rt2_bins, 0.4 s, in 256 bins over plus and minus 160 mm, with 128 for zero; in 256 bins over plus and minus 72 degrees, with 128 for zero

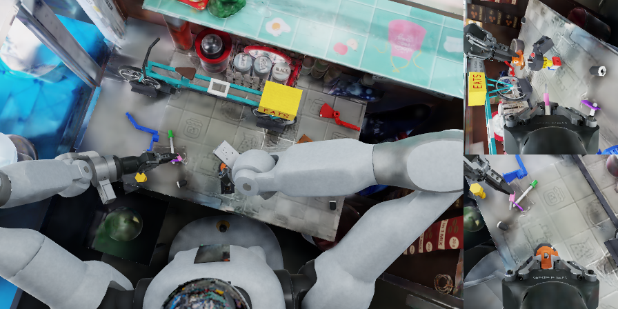R 307 -40 147, 20 19 -96, 70 -72 0, 18. L 352 115 127, 21 -82 -54, -23 49 -84, 9. Camera 160 -41 1182, 17 -1 -98, -6 -100 0

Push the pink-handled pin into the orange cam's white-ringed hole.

0 128 128 128 128 128 128 245 123 97 133 116 127 138 255
